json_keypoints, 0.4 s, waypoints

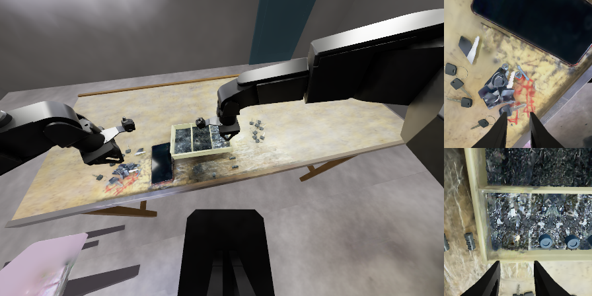R 514 8 76, -1 0 -100, 98 17 -1, 31. L 393 358 119, 0 0 -100, -74 -68 0, 20. Base. Camera 220 27 478, 51 0 -86, 0 -100 0
{"right": {"points": [514.7, 8.2, 196.4, 488.8, 3.6, 76.6, 538.7, 12.4, 76.2]}, "left": {"points": [392.4, 358.1, 238.8, 378.0, 344.9, 118.7, 407.6, 372.1, 118.9]}, "base": [0.0, 0.0, 0.000]}

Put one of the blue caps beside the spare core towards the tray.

{"right": {"points": [564.6, 21.8, 191.8, 539.6, 19.9, 71.6, 591.0, 26.7, 72.0]}, "left": {"points": [392.5, 357.9, 238.7, 377.4, 344.5, 118.6, 407.9, 372.4, 118.8]}}
